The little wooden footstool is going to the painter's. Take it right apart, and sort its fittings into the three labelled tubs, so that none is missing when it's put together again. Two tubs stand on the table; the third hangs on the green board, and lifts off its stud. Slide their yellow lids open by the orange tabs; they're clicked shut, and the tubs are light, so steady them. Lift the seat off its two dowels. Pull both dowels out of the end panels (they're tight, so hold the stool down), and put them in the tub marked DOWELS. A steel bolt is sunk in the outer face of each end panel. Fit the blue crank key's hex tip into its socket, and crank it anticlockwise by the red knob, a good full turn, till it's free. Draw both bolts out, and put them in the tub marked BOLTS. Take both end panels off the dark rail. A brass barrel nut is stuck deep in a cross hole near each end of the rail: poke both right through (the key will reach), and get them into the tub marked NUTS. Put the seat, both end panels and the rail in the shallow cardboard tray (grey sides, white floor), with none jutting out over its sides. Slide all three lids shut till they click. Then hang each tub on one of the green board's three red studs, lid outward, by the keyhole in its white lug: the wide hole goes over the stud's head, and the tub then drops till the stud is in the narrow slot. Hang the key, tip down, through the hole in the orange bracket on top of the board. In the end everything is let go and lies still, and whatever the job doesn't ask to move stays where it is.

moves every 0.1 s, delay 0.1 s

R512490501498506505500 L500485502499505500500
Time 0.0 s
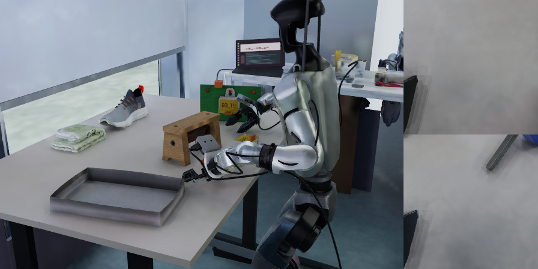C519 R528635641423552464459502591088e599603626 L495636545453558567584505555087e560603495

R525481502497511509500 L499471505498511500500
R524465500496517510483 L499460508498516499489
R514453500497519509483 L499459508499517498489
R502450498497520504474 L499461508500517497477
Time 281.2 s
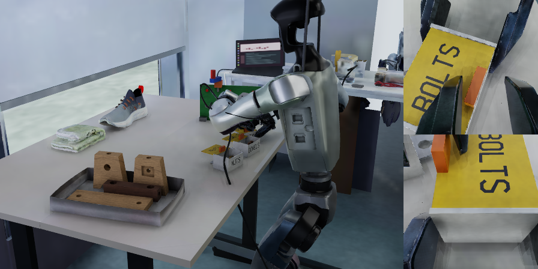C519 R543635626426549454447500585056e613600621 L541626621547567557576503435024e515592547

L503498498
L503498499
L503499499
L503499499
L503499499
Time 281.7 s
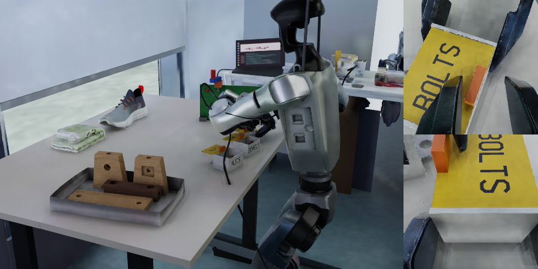C519 R543635626426549454447500585056e613600621 L541626621546567558576503435024e515593547

L503499499
L503499499
L502499499
L502500499
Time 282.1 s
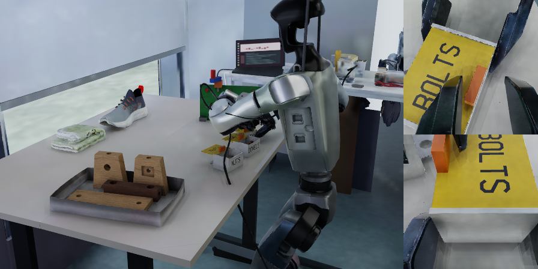C519 R543635626426549454447500585056e613600621 L541626621547567558576503435024e515593547

L502500499
L502500499
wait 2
L498498505
L495496511
L494488509
L492481506
R500494500 L487472499502497502500
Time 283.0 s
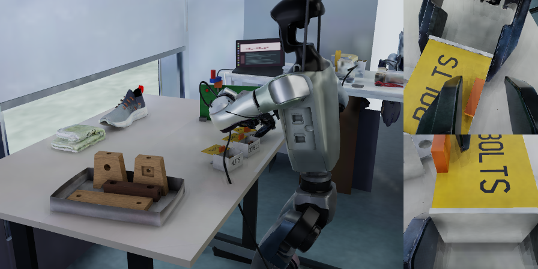C519 R542635626426549455448500585056e613600621 L543624622551566555574500432024e515591548

R500488499 L483467496502496502500
R509485510502499501490 L484472494504495500500
R516483520503498503490 L487479495506494498500
R518482527504497506490 L487484495507493498500
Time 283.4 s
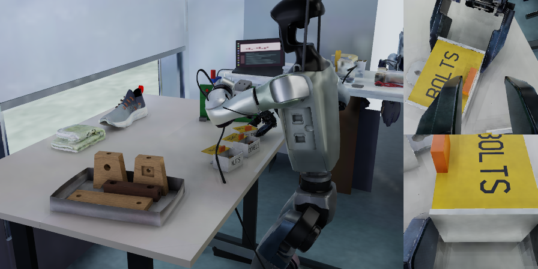C519 R545635630427554458451500587056e615598622 L540614619552564557574500433024e512588545

R514480531507497508490 L485494487507493498500
R512480533510498508490 L482502478507492498500
R511480535512499508490 L482507473508493498500
R504481532514500508490 L483506472509494499500
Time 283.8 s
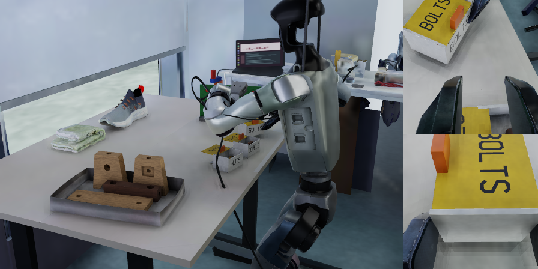C519 R551632640425554462451493587056e615595623 L538614612553558562577498436024e512590537

R498483528516500508490 L482506471509495499500
R494486523516500507490 L482506472508495500500
R487487521519501507490 L485502485506496502500
R481487520521502507490 L489499497504496504500
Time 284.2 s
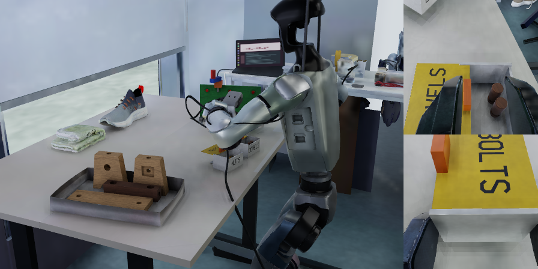C519 R552629652420555475456475586056e614595625 L534617599554549569580497439024e515594520

R473488516523503507490 L491499503502497504500
R468489511523503507490 L490502503501496504500
R465491505523503506490 L489503503500496503500
R464491503523503506490 L489503503500495503500
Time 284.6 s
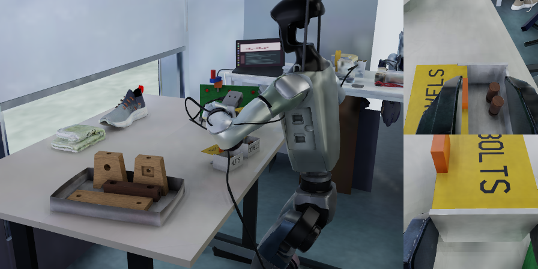C519 R544627659416554496465452580056e611597626 L534616599554547569579499439024e515594519

R462490501523503506490 L492502502500496502500
R461490500523503505490 L495501501500498502500
R462490499523504505490 L497501500
R462490498523504505490
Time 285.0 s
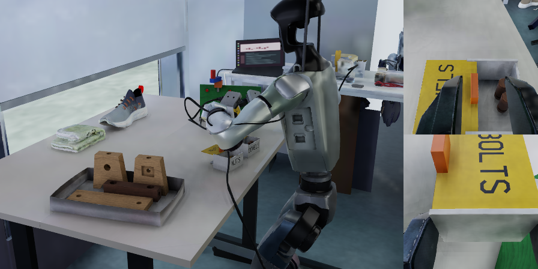C519 R532627662415549517474431567056e607600625 L532616599551548571581501441024e515594518

R463490498523504505490
R464489499523504504490
R467488500523504504490
R469488501523505504490
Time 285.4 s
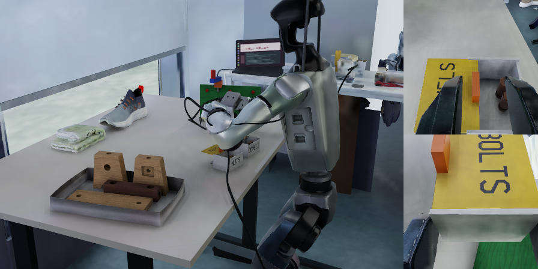C519 R521626663415539536482415550056e600604624 L532616599551549571581501441024e515594518

R473488503523505504490
R475487505523506504490
R481486510522506505490
R484486513522506505490
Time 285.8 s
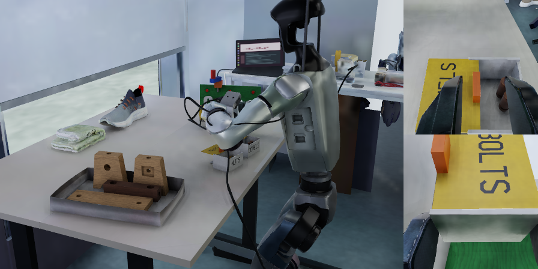C519 R513624667419525554489405528056e592607623 L532616599551549571581501441024e515594518

R491487515519504505490
R494488512515502505490
R495489509511500504490
R493488505508499504490
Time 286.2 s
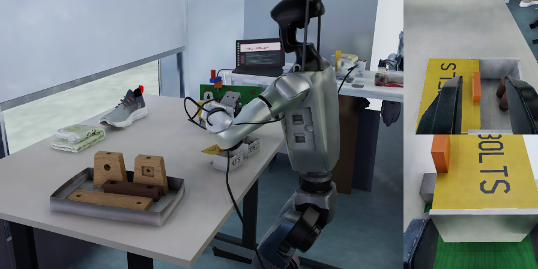C519 R514623674424510565494401508056e587608623 L531616599551549571581501441024e515594518

R492488503506498504490
R492489500505498504490
R491490500503497503490
R490489501502496502490
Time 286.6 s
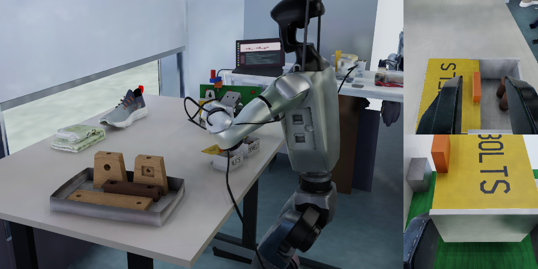C519 R515622677426504567496400502056e586607623 L531616599551549571581501441024e515594518

R490489502501496502490
R491489501501496503490
R491489499500496503490
R490489497501496503490
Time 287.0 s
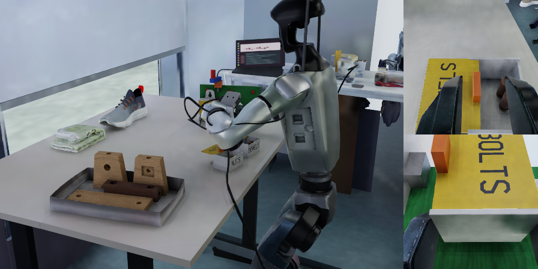C519 R515622679425504567496400501056e585606624 L531616599551549571581501441024e515594518

R490488497500497503490
R490489497500497503490
R490489496500497503490
R492491496500497502490
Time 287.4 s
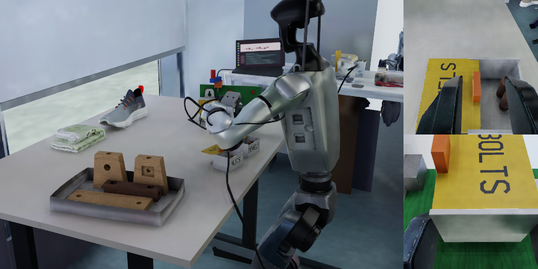C519 R514621679425503566497400500056e584606624 L531616599551549571581501441024e515594518

R495495497
R497497499
R499498500
hold
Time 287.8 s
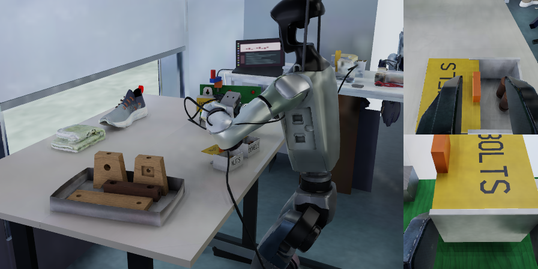C519 R512620678423501564498400500056e584606625 L532616599551549571581501441024e515594518

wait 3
R499499501
R498498502500501500490
R498497503
R498497504500502499490
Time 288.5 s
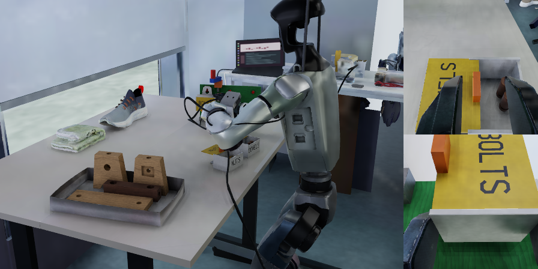C519 R512619678423501564498400500056e583605625 L531616599551549571581501441024e515594518

R498498503
R498498503
R498501502
R499503502
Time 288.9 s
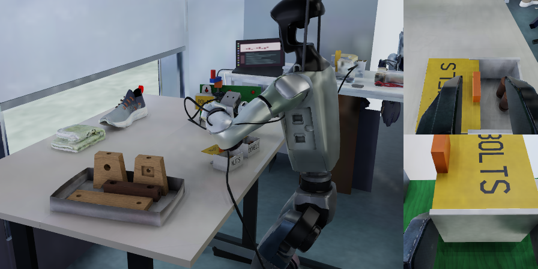C519 R511618680424502565498400500056e583605625 L531616599551549571581501441024e515594518

R501504501
R503503500
R503501500
R503499500
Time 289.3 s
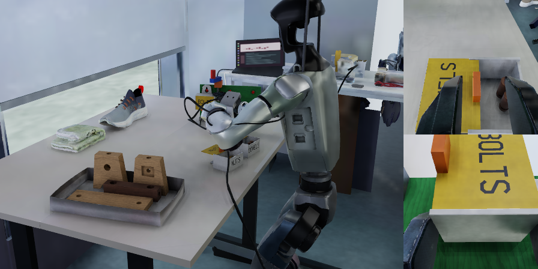C519 R511618680424502565498400500056e582605625 L531616599551549571581501441024e515594518

R501498501
R499497502
R498500503
R497501503
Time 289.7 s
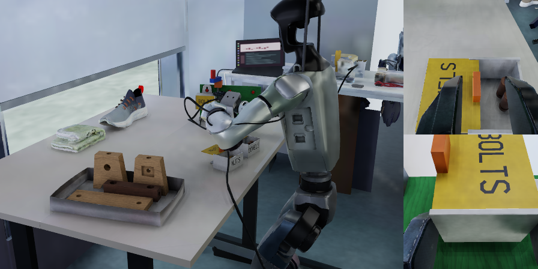C519 R511618680424502565497400500056e583605626 L531616599551549571581501441024e515594518

R498503503
R499504501
R501504499
R502503499
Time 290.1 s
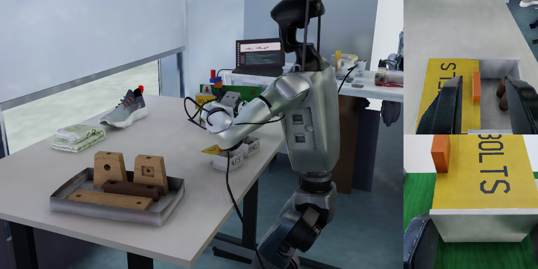C519 R512618682425502566497400500056e582604626 L531616599551549571581501441024e515594518

R502500499
R502498500
R501497501
R499499502
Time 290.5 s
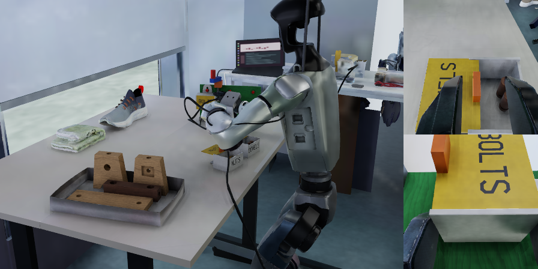C519 R512618682424502565497400500056e582604626 L531616599551549571581501441024e515594518

R499501503
R499502503
R500505501
R501507500
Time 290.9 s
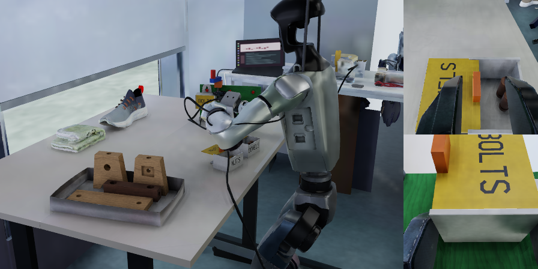C519 R511618682424502565497400500056e582604626 L531616599551549571581501441024e515594518

R501507500
R501508500
R500509500
R500509500
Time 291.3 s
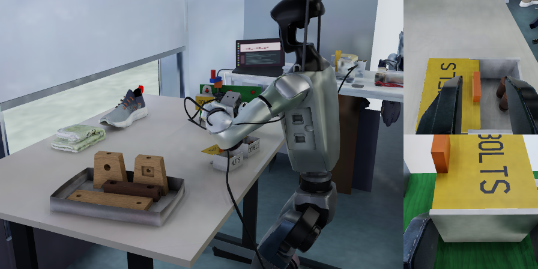C519 R512619682424501565498400500056e581604626 L531616599551549571581501441024e515594518

R500506500
R500505500
R500505500
R500505500
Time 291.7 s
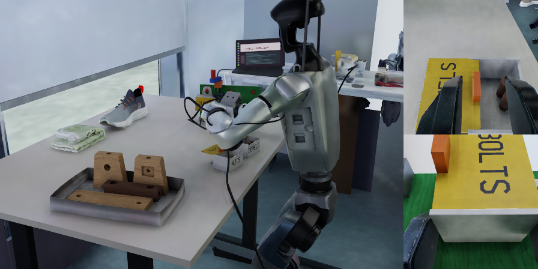C519 R511620682424501565499400499056e580604626 L531616599551549571581501441024e515594518

R501504500
R501504500
R500503499
R500503500
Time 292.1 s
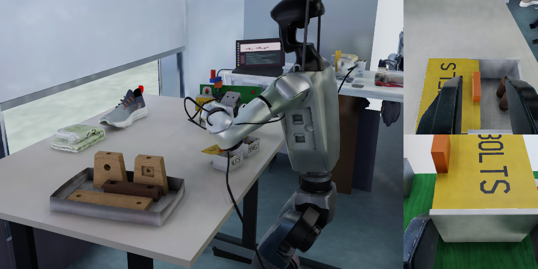C519 R511620682424500565499400499056e580604626 L531616599551549571581501441024e515594518

R500503500
R501503500
R501502500
hold
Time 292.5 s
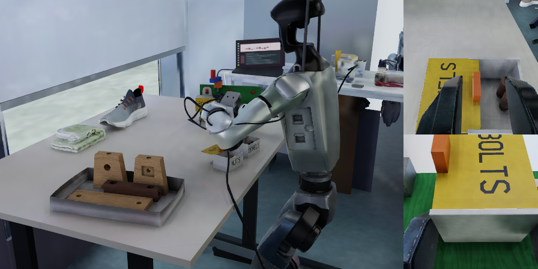C519 R512621682424501565498400499056e580604626 L531616599551549571581501441024e515594518

hold
R500501499500500500514
R500501499500500500513
R500500500501500500510
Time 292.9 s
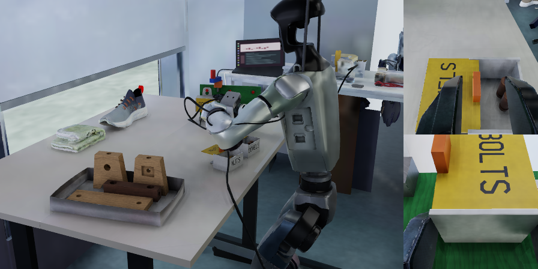C519 R512621682424502565497400500062e580604626 L531616599551549571581501441024e515594518

hold
hold
R499498499
R503499493
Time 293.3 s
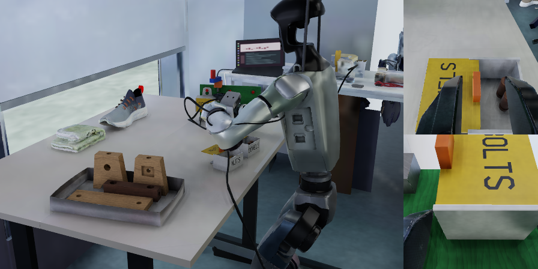C519 R512621682425502566497400500068e581604626 L531616599551549571581501441024e515594518

R508499487
R512498481
R513496479
R514496478494497498500
